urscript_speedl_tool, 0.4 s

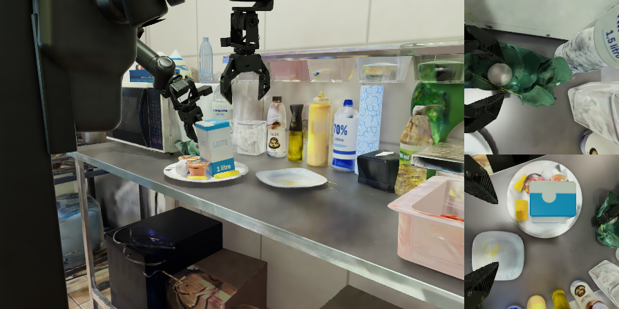R 43 94 1071, 3 98 20, 90 -12 42, 95. L -125 265 1373, 25 91 33, 72 6 -69, 55. Camera 327, 0 22 98, 100 0 0

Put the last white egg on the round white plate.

speedl(in_tool([0.000, 0.000, 0.000, 0.00, 0.00, 0.00]), a=5) # right
rq_move(0) # right
speedl(in_tool([-0.009, -0.008, 0.004, 0.27, 0.06, -0.30]), a=5) # left
rq_move(104) # left
